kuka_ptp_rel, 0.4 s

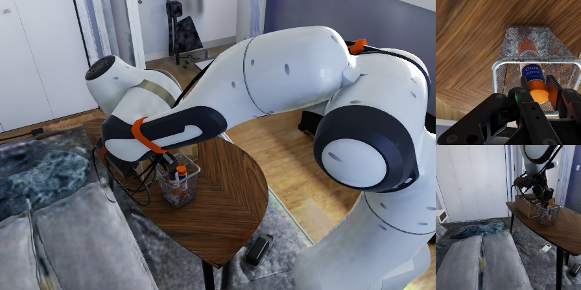R joints -19 -8 41 -122 -15 109 115, 475 128 126, 1 -35 -94, 100 6 -1, 26. Camera -141 433 739, 63 -47 -62, -59 -80 1

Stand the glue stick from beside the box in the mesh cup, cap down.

PTP_REL {A1 -0.08, A2 0.93, A3 0.18, A4 -1.04, A5 -0.82, A6 1.54, A7 0.96}
GRIP(0.0)
